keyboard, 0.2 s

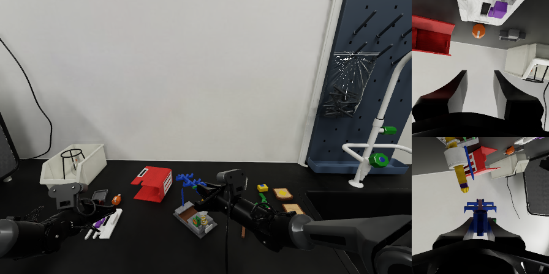R -4 362 470, -67 9 74, -73 -24 -63, 20. L -340 430 471, -7 36 93, -98 14 -12, 32. Camera 531, 0 39 92, 100 0 0

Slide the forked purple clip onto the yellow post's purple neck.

R> d2 f3 i3 q1 l4 x20 L> a2 f9 e1 j2 x1
